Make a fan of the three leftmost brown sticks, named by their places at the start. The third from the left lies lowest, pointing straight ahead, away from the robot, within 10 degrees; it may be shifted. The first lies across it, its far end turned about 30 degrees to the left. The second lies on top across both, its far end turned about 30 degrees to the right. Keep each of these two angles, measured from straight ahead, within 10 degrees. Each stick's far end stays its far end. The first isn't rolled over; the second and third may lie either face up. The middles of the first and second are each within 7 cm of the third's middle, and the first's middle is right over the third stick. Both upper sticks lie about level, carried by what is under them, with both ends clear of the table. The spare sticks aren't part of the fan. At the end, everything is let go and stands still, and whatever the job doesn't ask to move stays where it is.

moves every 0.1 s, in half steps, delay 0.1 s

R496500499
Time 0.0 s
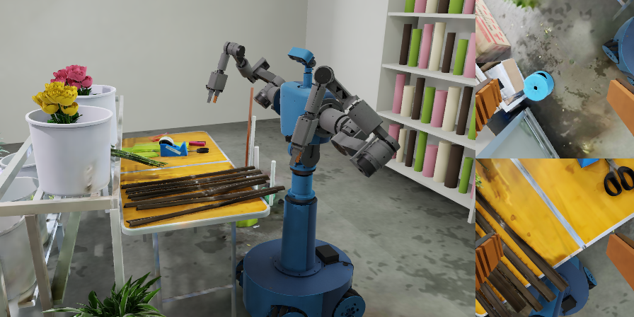C520 R469622814470595491536520591068 L549623584472596491536519591068

R486498493502502501500
R473500486506502502500
R461502480507502505500
R451502472509502505500
R442508460513500507500
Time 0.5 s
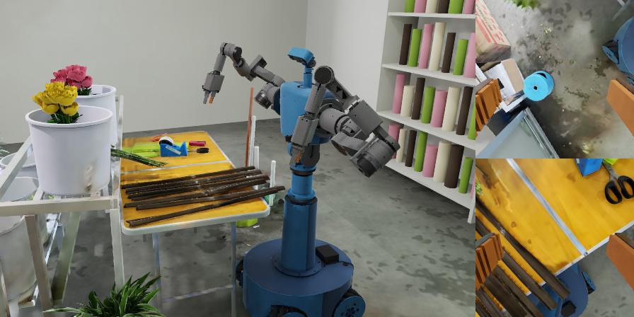C520 R462622811468595496537516592068 L549623584472596491536519592068

R434514447514500507500
R430522435514498507500
R429532420514494509500
R430544405514490509500
R438556389514488509500
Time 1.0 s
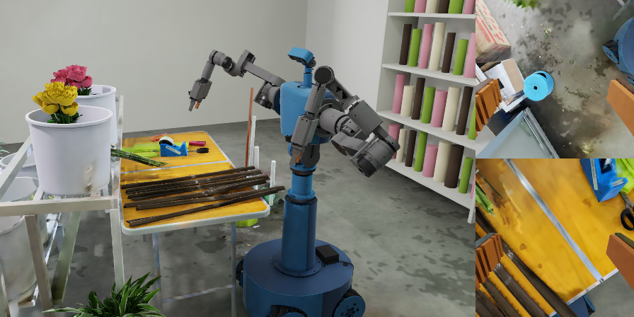C520 R443628793461592508534506594068 L549623584472596491536519592068

R449568374514484509500
R462580361511480510500
R479590350507480509500
R499598342504476506500
R519600339501474504500
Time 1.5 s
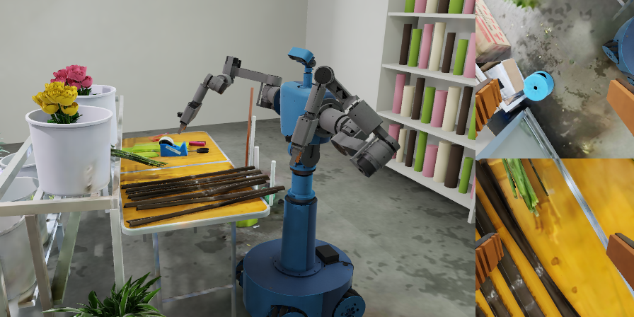C520 R433652753451587509515498599068 L549623584472596491536519592068

R541600336498474506500
R561598339497474503500
R578592345494472500500
R590580356491474501500
R598568367490478499500
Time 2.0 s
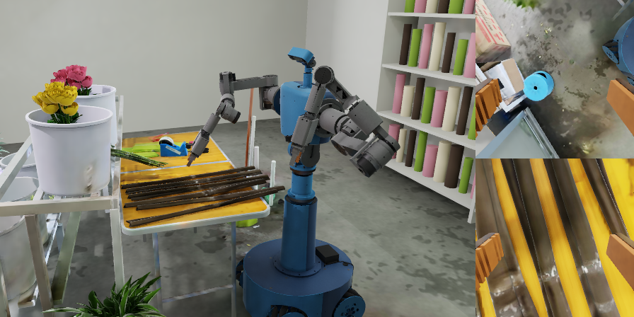C520 R447675715449586495493502600068 L549623584472596491536519592068

R600556381488478498500
R596544398488480498500
R585532416491484497500
R572520434492488497500
R553512453494492500500
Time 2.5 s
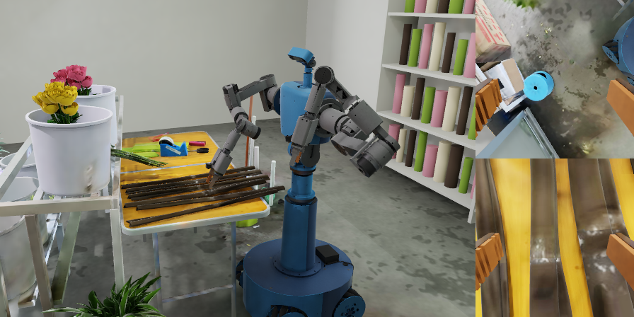C520 R472688687453585478475511596068 L549623584472596491536519592068

R528506474
R510502491
hold
hold
R496498499
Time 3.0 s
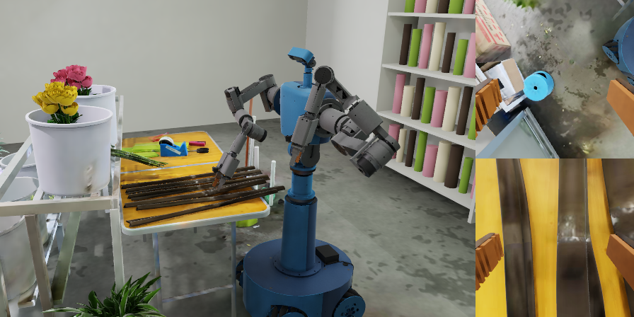C520 R478690683453585475473513595068 L549623584472596491536519592068

R496498499
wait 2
R492510504502500501494
R485520505506500500494
R485522505506500500489
R488522504506498502489
R487522506508498503490
R492514504504500501493
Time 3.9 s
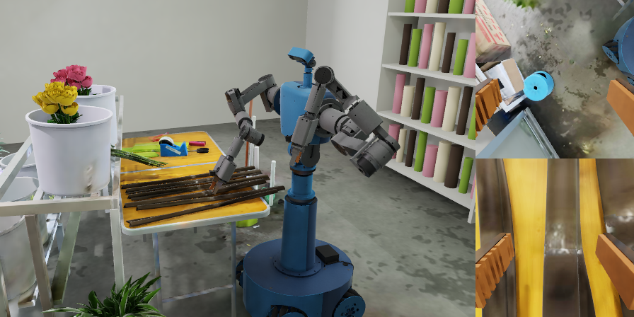C520 R474694684452586479472508596051 L549623584472596491536519592068

R498516499
R501524498
R502524501
R502520501
R500520500
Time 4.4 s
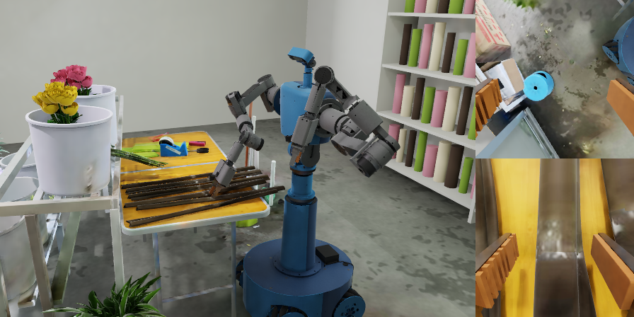C520 R473700684452585480473507596047 L549623584472596491536519592068

R500518500
R500512500
R501506498500500500494
R501502496500500500494
R501500498500500500489
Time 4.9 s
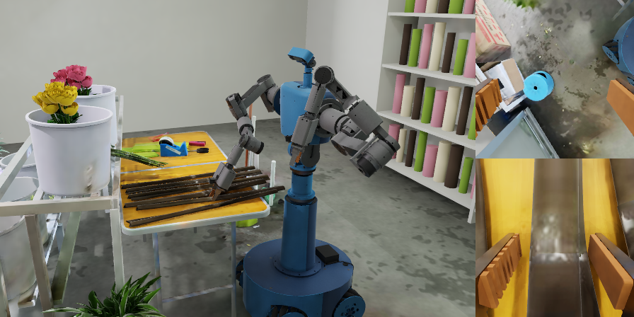C520 R473703684452586480473507596043 L549623584472596491536519592068

R500500500500500500489
R500500500500500500489
R500500500500500500489
R500500500500500500489
R500500500500500500489
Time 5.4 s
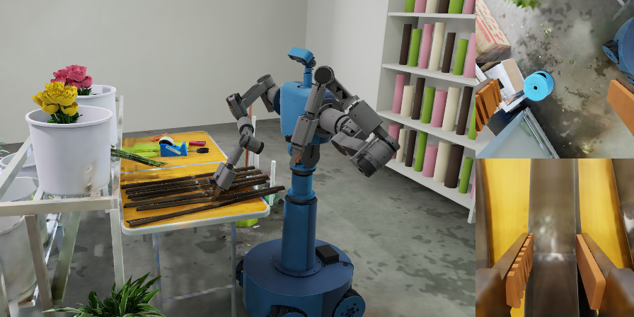C520 R473703684452585480473507596026 L549623584472596491536519592068

R500500500500500500489
R500500500500500500494
R500500500500500500494
R500488500500500500494
R500476500500500500504
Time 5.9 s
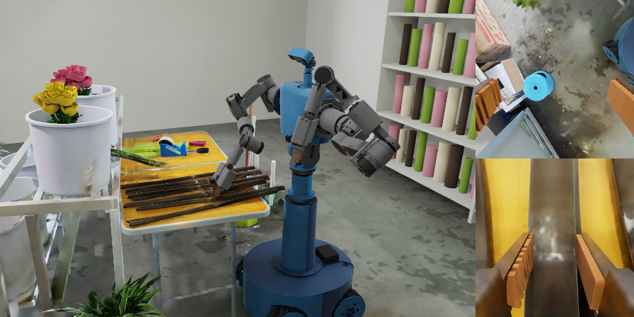C520 R474703684452586480473507596026 L549623584472596491536519592068

R498476499
R498476499
R500474500
R499472502
R500472500
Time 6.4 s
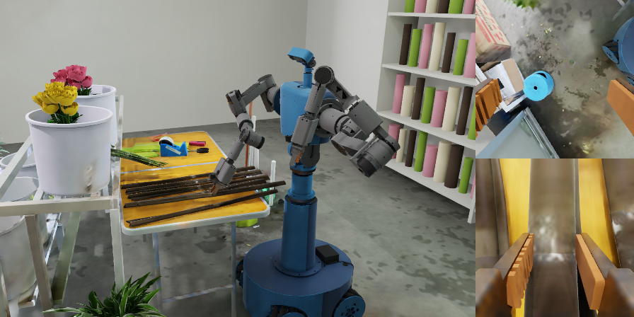C520 R474696683452586480472507596026 L549623584472596491536519592068

R498472499
R498476499
R500488500
hold
hold
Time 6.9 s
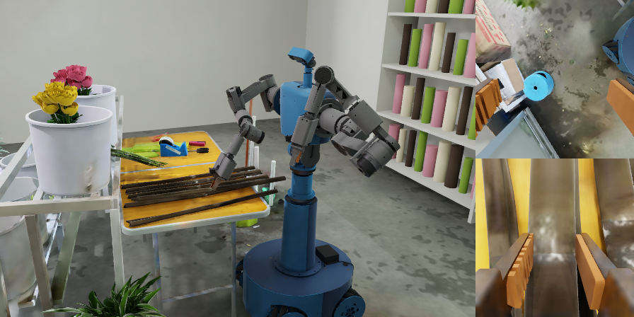C520 R474691683452586480472507596026 L549623584472596491536519592068

hold
R496498505
R488496517
R477492530
R467486546
R464480559
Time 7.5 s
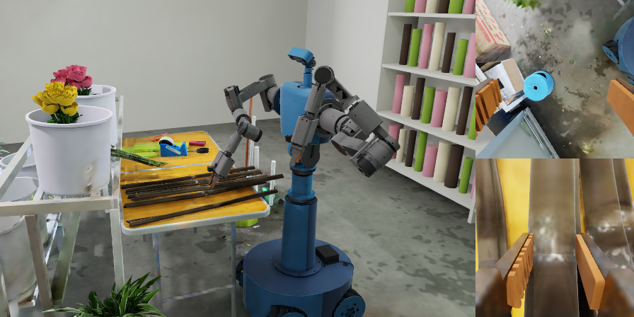C520 R471690688453586480472507596026 L549623584472596491536519592068

R461476575500504500500
R463470587
R469466593
R477464600500504500500
R485464601
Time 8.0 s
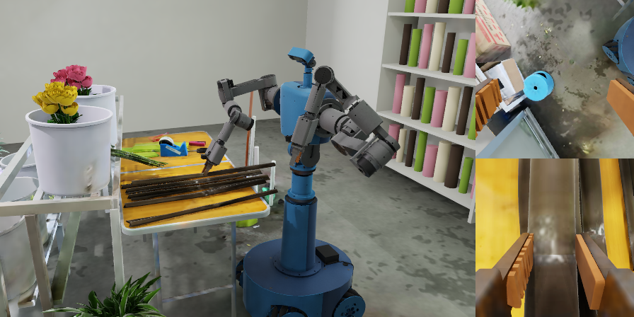C520 R463682710452586480473507596026 L549623584472596491536519592068

R494466600
R503470592
R507474583500504500500
R509478569
R510484550
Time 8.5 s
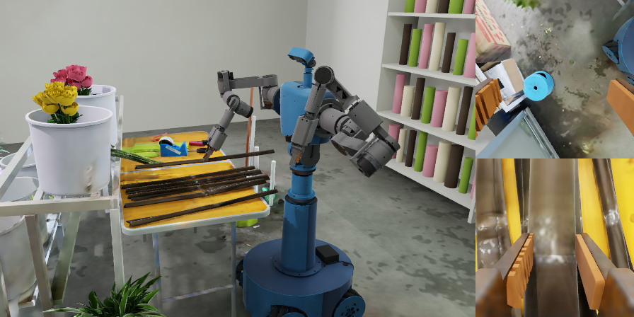C520 R464673735452586481475507597026 L549623584472596491536519592068

R504492529
R500498511
hold
hold
hold
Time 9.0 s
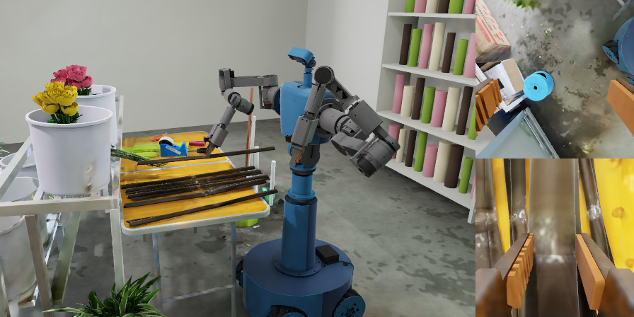C520 R465672739452586481475507597026 L549623584472596491536519592068

hold
L496500501
L483498500500494500500
L468498501502490501500
L451500502502486501500
L435504504503482499500
L421508512503480499500
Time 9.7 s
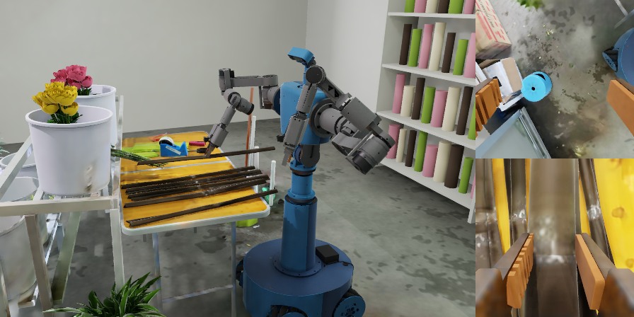C520 R465672739452586481475507597026 L540623584473596490526518595068

L408516520504478501500
L395526526504478501500
L387538536504476501500
L383550550506476502500
L382564564506476502500
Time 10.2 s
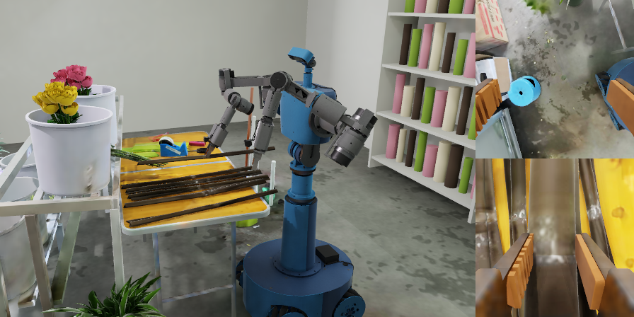C520 R465672739452586481475507597026 L512630591474596488503513599068

L383578577508476503500
L389588590508478503500
L400598602509480503500
L413604613512482502500
L427604621512482502500
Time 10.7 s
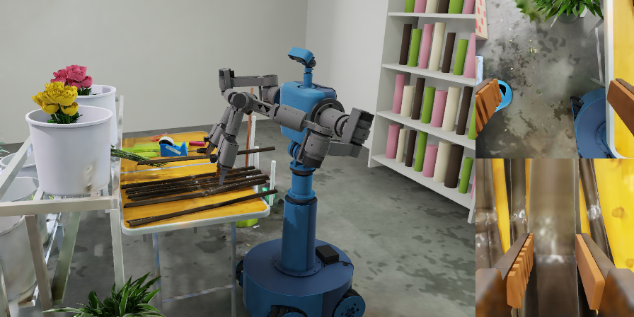C520 R465672739452586481475507597026 L482652614473596490479504598068

L442604626512484502500
L458598625512486502500
L471590623512488502500
L481578612513490500500
L490564598511490500500
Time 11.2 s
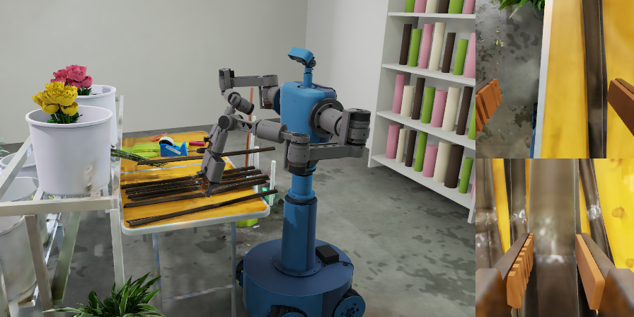C520 R465672739452586481475507597026 L469678646472596497464492593068

L496550582508492501500
L499536561506496500500
L501520534
L502508513
hold
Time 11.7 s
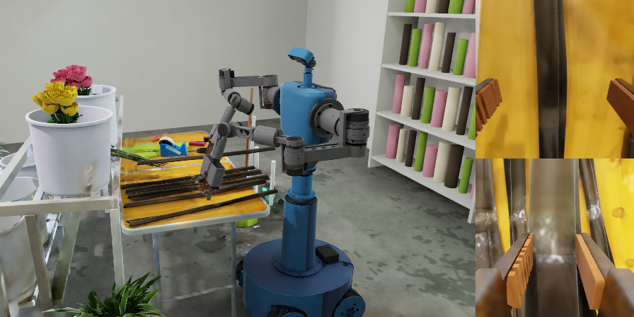C520 R465672739452586481475507597026 L468689662472596502459487590068

hold
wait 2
L499512502502498501494
L501522504502498501494
L502526505500500500489
L502526505500500500489
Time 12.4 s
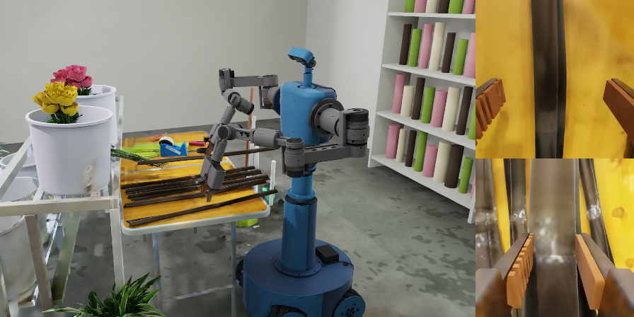C520 R465672739452586481475507597026 L468693663472596502459486590057

L502524507500500500493
L501526504
L500528500
L500524500
L500520500
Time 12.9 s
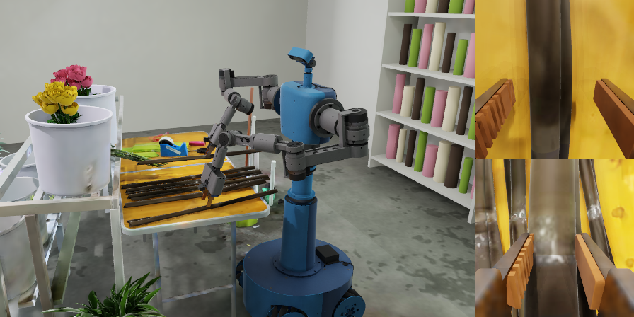C520 R465672739452586481475507597026 L468699664472596502458486590051

L500520500
L500516500
L500512500
L500506500500500500494
L502502501500500500494
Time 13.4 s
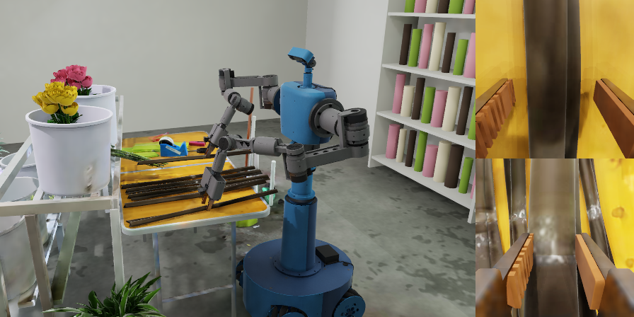C520 R465672739452586481475507597026 L468703664472596502458486590047

L500500500500500500490
L500500500500500500491
hold
hold
hold
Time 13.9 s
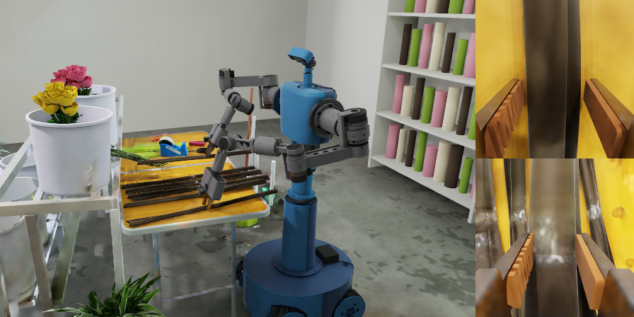C520 R465672739452586481475507597026 L468703664472596502458486590038

hold
L500500500500500500494
L500500500500500500494
L500500500500500500489
L500500500500500500489
L500500500500500500489
L500500500500500500494
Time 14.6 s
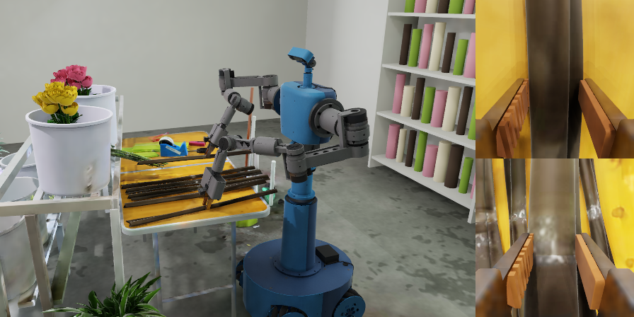C520 R465672739452586481475507597026 L468703664472596502458486590031

L500500500500500500494
L500488500500500500494
L500476500500500500504
L500476500
L502476501
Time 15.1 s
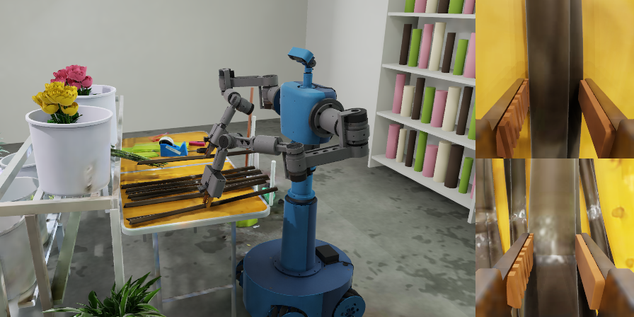C520 R465672739452586481475507597026 L468701664472596502459486590031

L504474501
L504474501
L504474501
L502478501
L502478501
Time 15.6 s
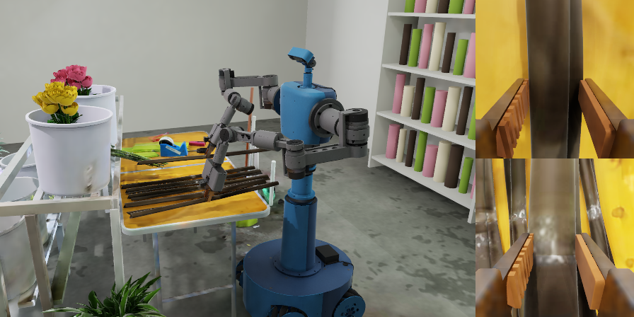C520 R465672739452586481475507597026 L469694665472596502459486590031

L504474501
L506474502
L504474501
L504478501
L502490501
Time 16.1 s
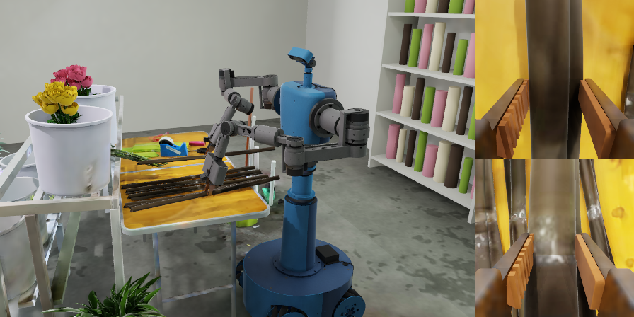C520 R465672739452586481475507597026 L470686665472596502459486590031

hold
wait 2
L494502504501498503500
L482506521506490506500
L468508544512480513500
L458512564517474519500
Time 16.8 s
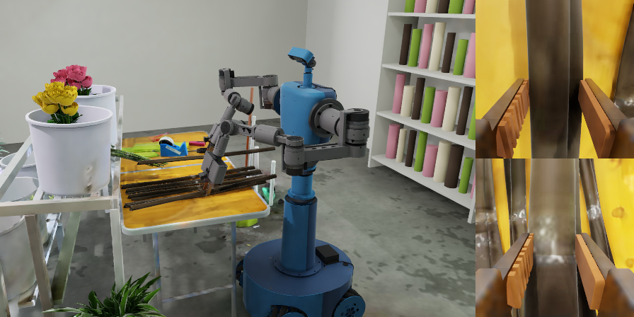C520 R465672739452586481475507597026 L467687668468595504453481586031

L454512577520470520500
L457508586525472519500
L464504589526476518500
L472502579524478515500
L481498565521484512500
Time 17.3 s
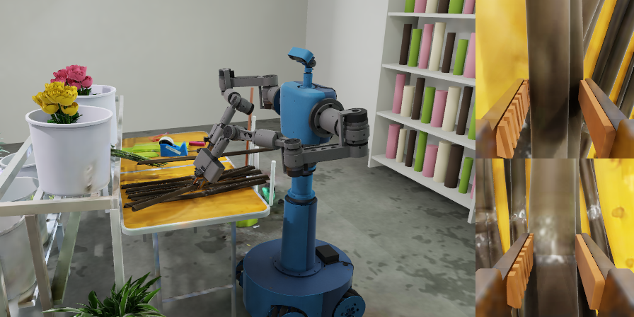C520 R465672739452586481475507597026 L456689689450585513438454564031

L490498539513492507500
L497500514
hold
hold
hold
